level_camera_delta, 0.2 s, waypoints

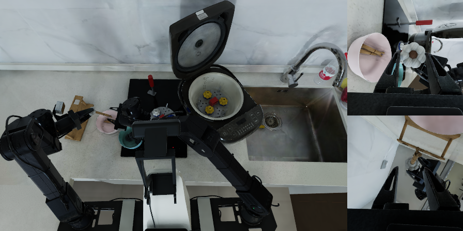R -271 754 323, -83 42 38, -23 37 -90, 40. L -363 762 337, 73 26 63, 30 -95 5, 39. Camera 1116, -1 92 39, 100 1 0

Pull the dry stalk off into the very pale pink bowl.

R494500496498501503500 L501499500500501501461
